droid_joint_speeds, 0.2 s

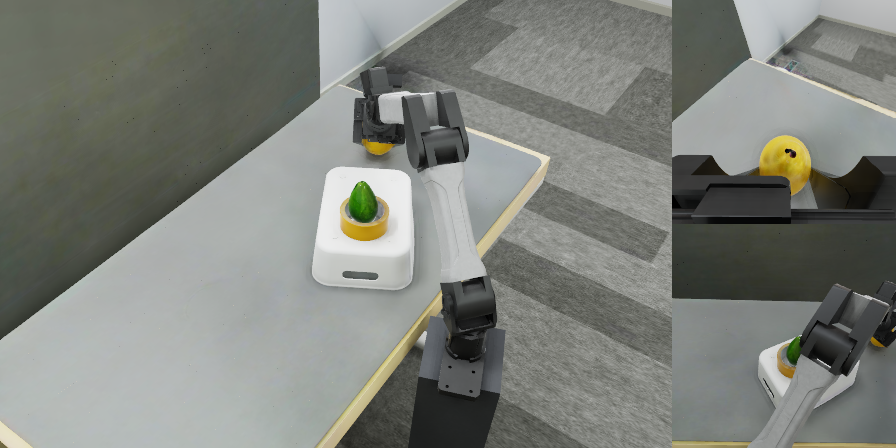R joints -61 137 107 -14 14 13, 268 -537 32, 13 -72 -68, -98 -18 0, 67. Camera 45 759 979, 18 -71 -68, -97 -25 0

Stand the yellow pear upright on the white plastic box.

[-0.01, -0.06, 0.13, -0.21, -0.05, -0.09, 0.17]
